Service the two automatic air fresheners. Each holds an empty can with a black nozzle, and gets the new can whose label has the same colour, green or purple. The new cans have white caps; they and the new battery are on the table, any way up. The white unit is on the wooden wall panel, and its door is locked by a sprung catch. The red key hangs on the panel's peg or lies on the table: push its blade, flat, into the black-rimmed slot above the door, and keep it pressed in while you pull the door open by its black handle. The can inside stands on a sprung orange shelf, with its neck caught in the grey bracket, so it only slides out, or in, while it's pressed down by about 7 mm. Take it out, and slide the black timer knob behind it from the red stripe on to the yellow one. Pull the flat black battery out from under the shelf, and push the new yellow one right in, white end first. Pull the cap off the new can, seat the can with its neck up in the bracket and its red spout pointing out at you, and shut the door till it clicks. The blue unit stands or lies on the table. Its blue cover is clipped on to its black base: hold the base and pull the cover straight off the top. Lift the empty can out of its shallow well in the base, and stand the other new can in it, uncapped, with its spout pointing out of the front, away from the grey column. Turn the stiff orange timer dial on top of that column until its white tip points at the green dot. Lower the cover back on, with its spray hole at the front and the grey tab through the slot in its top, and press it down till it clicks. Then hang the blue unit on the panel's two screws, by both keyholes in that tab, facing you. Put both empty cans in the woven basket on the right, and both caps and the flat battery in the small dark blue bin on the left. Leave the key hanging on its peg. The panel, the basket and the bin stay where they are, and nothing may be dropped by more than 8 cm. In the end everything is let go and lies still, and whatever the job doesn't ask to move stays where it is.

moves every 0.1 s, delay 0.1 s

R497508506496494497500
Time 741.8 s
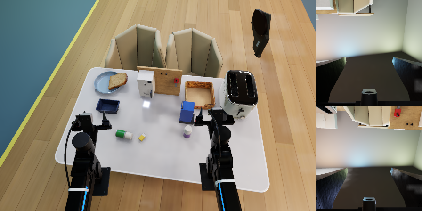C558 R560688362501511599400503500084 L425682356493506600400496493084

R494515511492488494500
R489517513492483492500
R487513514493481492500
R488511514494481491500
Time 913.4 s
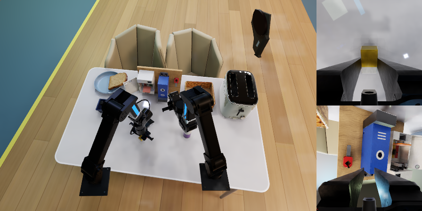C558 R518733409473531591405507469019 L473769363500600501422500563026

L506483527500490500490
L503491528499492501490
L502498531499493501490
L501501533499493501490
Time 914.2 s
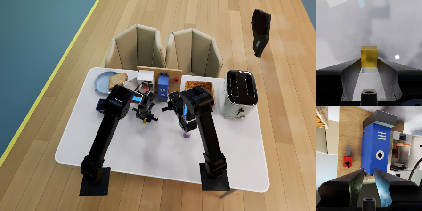C558 R518733409473531591405507469019 L477767390501600502412500547026

L500509515499497501490
L501515517
L501516513
L499513504
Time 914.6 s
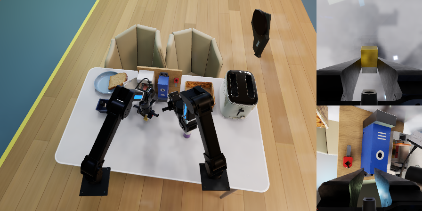C558 R518733409473531591405507469019 L478771396500600501411500545026

L499507501
L500504502
L501500503501499500522
L501500503501499500522
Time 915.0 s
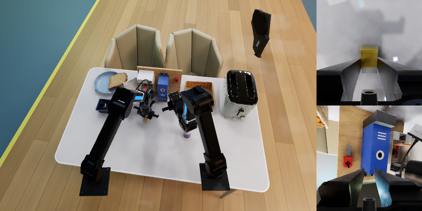C558 R518733409473531591405507469019 L477774396500600500411500545029

L500499502501499500518
L500499502
hold
hold
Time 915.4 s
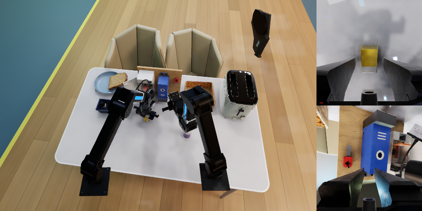C558 R518733409473531591405507469019 L477774396500600501410500544047

hold
L500484501
L500469501501500500500
L500471501
L499481499506500497500
L496489493509500496500
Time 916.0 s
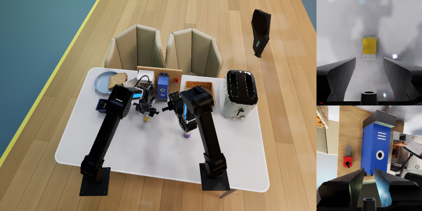C558 R518733409473531591405507469019 L477765396502600504410500544047

L497490497515500493500
L500490502519500491500
L500494502520500491500
L501496502521500491500
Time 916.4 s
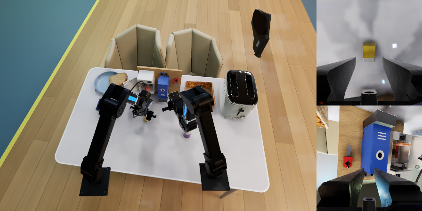C558 R518733409473531591405507469019 L475763392510597522410500544047

L502497503521500490500
L502498504522500490500
L502499504522500490500
L501499503522500490500
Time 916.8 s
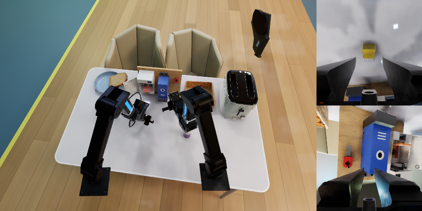C558 R518733409473531591405507469019 L474764390521588544410499544047

L500501502522500490500
L500502500522500490500
L501500501521500490500
L501498502518500491500
